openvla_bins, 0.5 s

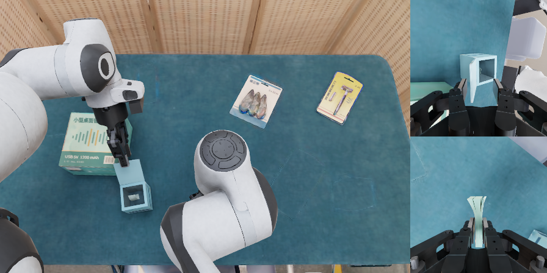R 22 140 715, -1 37 93, -83 51 -21, 11. L -208 50 729, 12 86 50, 15 48 -86, 39. Camera 859, 1 -37 -93

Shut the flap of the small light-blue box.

128 128 128 128 128 128 0 130 142 135 129 128 128 118
